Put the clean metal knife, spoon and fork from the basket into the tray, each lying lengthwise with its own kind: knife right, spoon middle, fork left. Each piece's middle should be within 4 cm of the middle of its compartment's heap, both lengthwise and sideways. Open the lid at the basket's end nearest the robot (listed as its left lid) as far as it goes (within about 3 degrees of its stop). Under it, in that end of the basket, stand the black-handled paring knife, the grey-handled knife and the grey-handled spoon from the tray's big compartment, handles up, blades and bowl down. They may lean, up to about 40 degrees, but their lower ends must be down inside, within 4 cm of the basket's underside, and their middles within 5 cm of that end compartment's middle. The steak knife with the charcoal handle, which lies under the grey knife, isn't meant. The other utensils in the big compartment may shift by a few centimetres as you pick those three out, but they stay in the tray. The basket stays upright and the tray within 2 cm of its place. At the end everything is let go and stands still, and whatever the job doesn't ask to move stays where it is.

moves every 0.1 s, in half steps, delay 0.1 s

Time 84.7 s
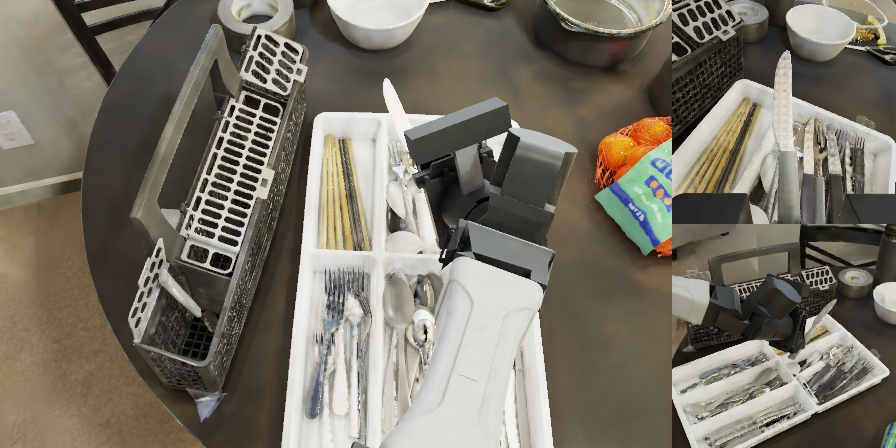C560 R530661342479554581593487533015

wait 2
R493500497496502505490
R488496496495502511490
R467488490488508525490
R451482484482512538490
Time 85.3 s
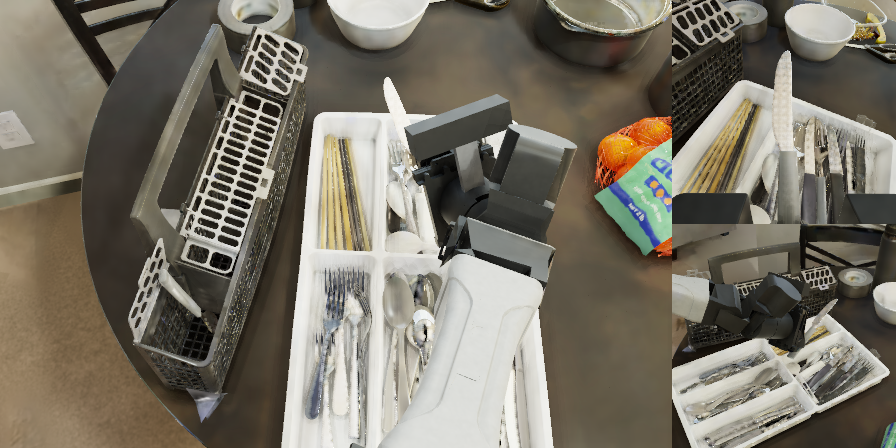C560 R529661342479555580594490532015

R428464478474520555490
R410448473471526569490
R390424465464536584490
R374404454455542595490
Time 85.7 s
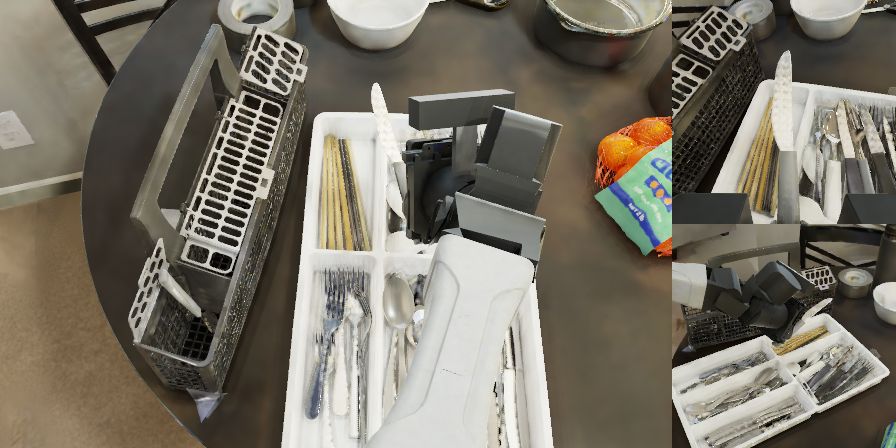C560 R519657337472562573596519520015

R365380448446550600490
R363366445443556602490
R369360440435562601490
R373360435427564601490
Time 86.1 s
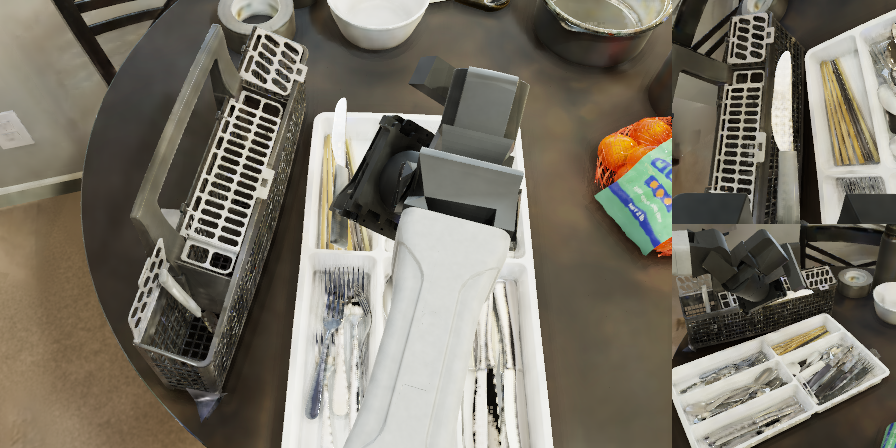C560 R498641327459568561577562483015

R383368436421568598490
R390378436416568594490
R400396439408570589490
R409410443405570584490
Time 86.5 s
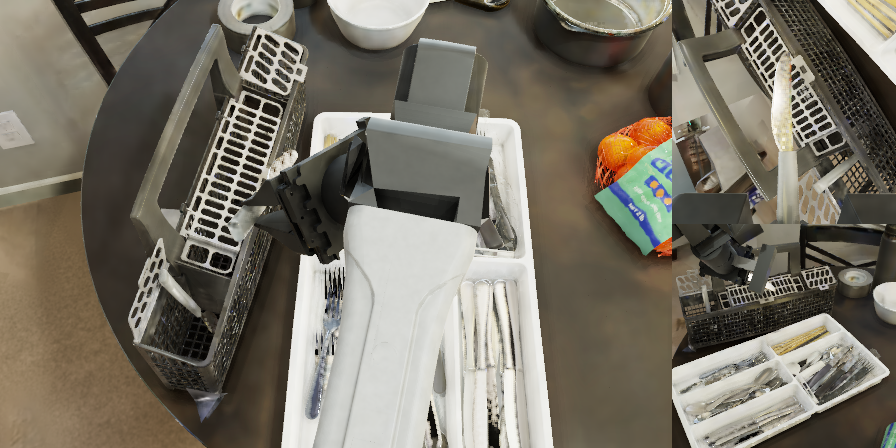C560 R479622315446570547531568434015

R424430450404568576490
R438446453405564567490
R453474462415556556490
R465500468423546546490
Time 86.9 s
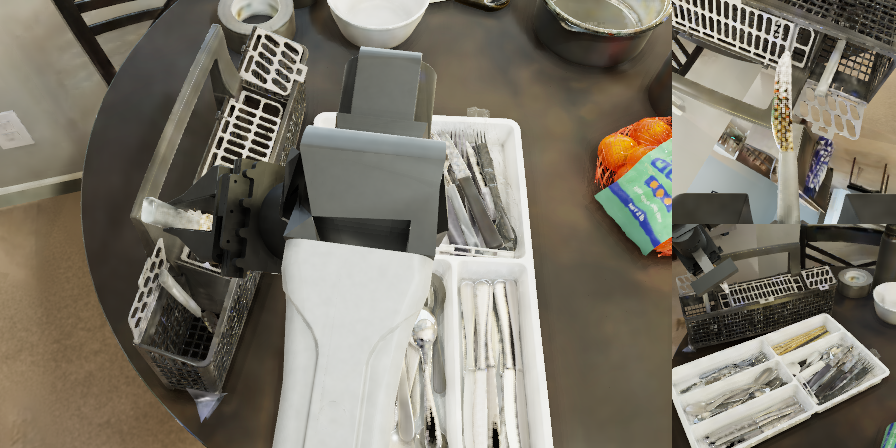C560 R467609307436568535486535407015

R477542477440532532490
R483574482455522523490
R491600487471512514490
R492610484479504509490
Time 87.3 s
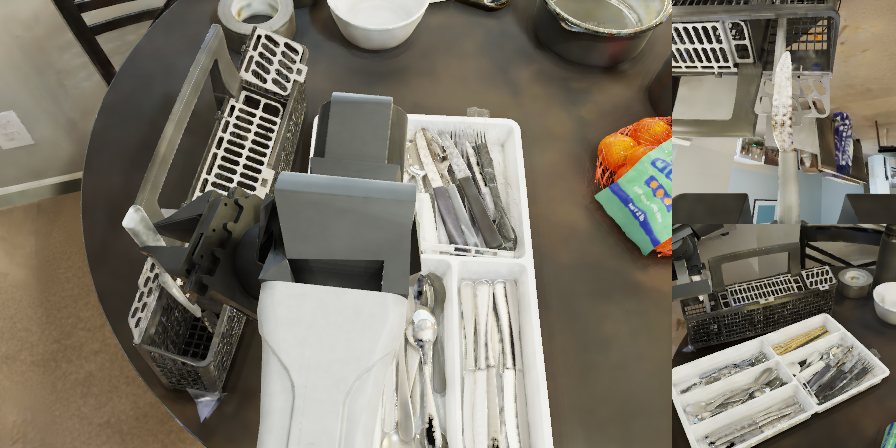C560 R463614304432567530468509406015

R492614481484500505490
R493612478488498503490
R493598478489498502490
R494584480490498499490
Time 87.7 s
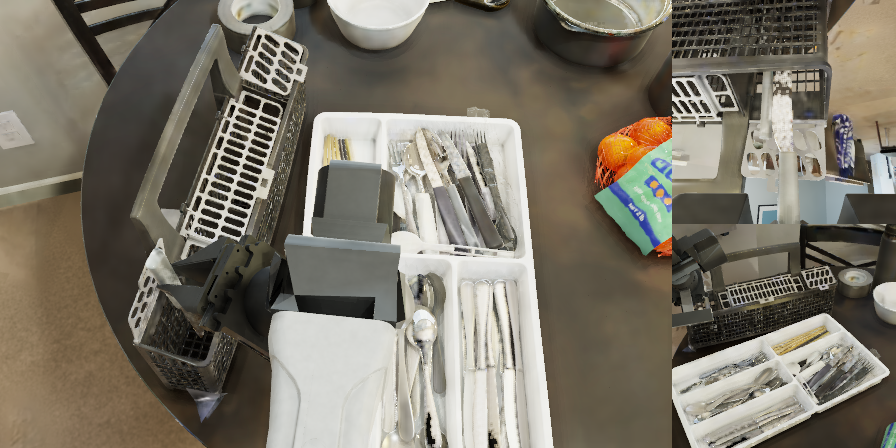C560 R463631304432568527466504406015

R493572483491498497490
R493568483491498494490
R484560487490498488490
R475554488486498483490
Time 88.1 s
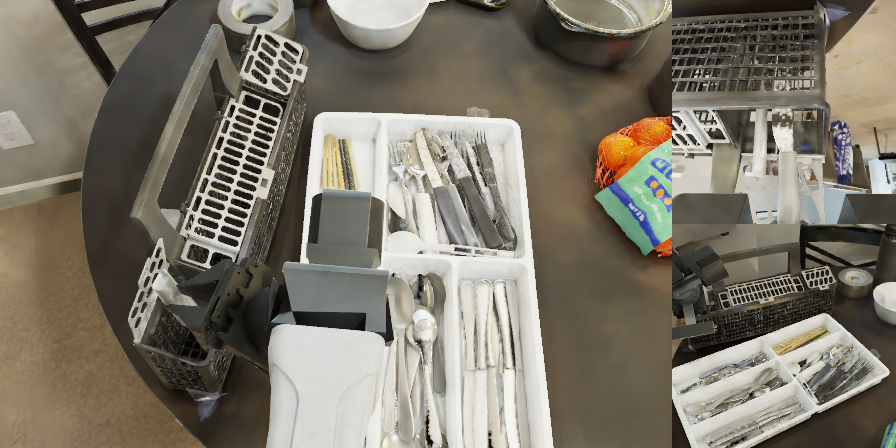C560 R462640304433570526468505405015

R473544492487500480490
R481538496488502482490
R494530499490504488490
R501522502493504493490
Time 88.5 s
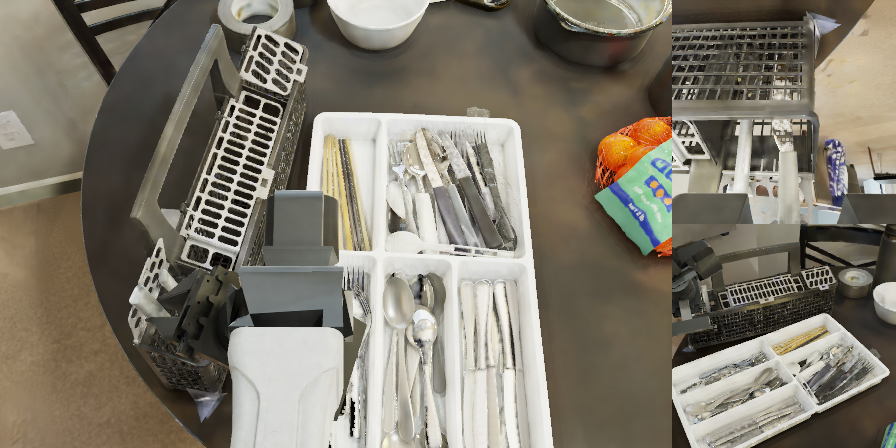C560 R456644302440576522470505405015

R504516502493502497490
R503514501494500499490
R502512499
R501516497493500500490
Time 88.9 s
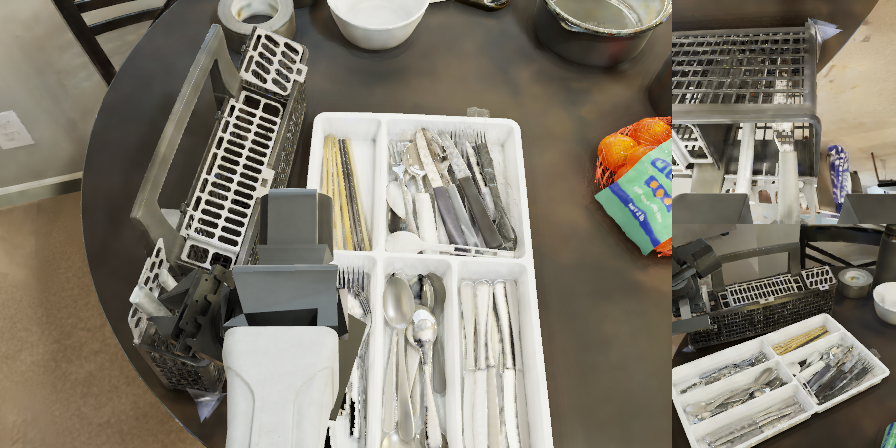C560 R457644303441578523469505405015

R502514499494500499490
R500514500
R500510500
R500506500
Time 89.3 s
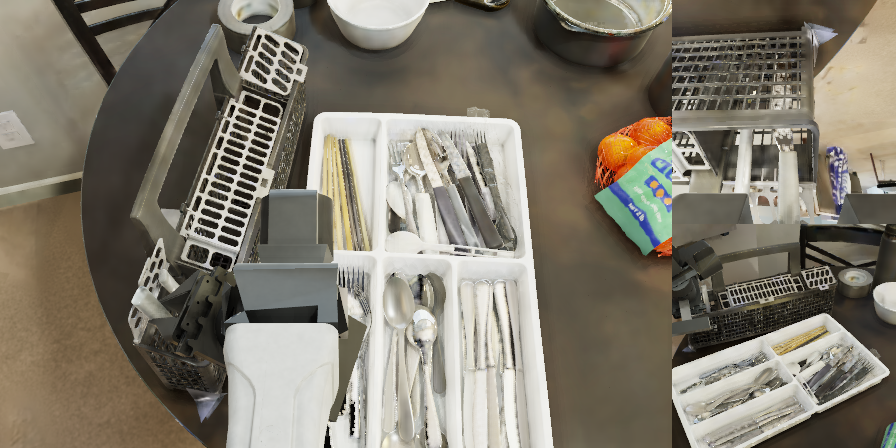C560 R457646303442578521469503405015

hold
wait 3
R499500498500500500514
R499500498498500501513
R499500498500500500512
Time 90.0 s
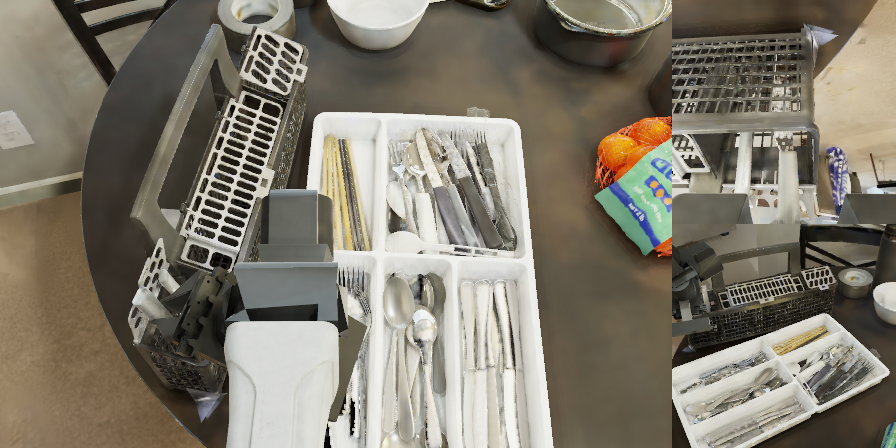C560 R457646303442579521469503405023

hold
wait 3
R512496499
R523490499500502500500
R544476495
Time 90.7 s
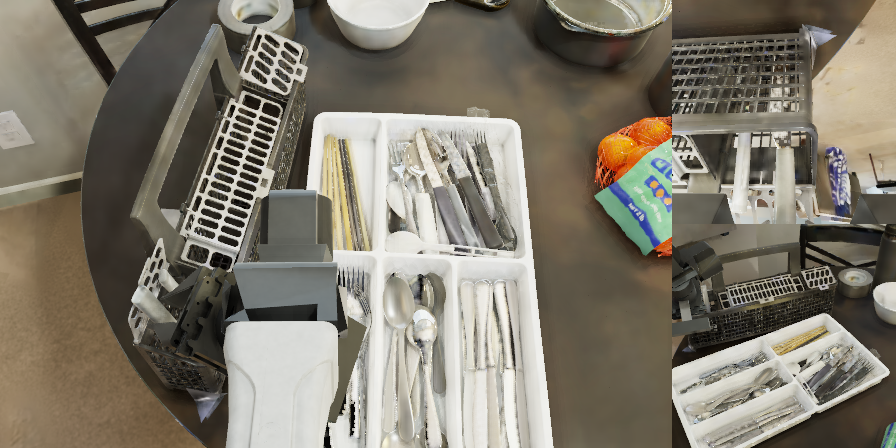C560 R457646302442579520469502405026

R565460497506500498500
R572456515521488496500
R564462527534476490500
R558480548547460481500
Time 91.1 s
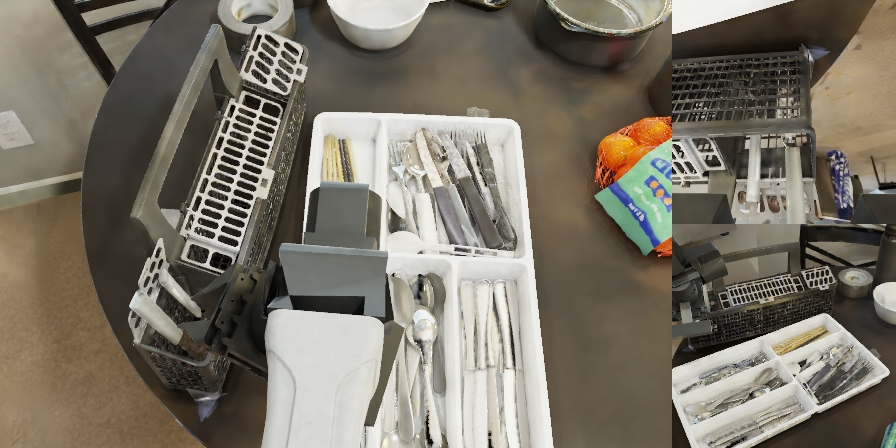C560 R466642302444580521469503405026

R557496558557448474500
R575512573568434462500
R590522582578426451500
R612536589585418439500
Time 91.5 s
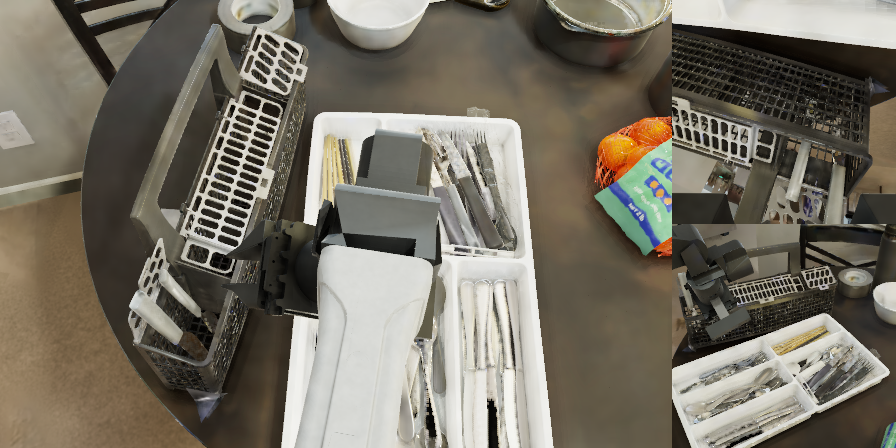C560 R475641313447579530495532405026

R628546588586414431500
R640558585582412424500
R648566579576414419500
R654568573569416416500
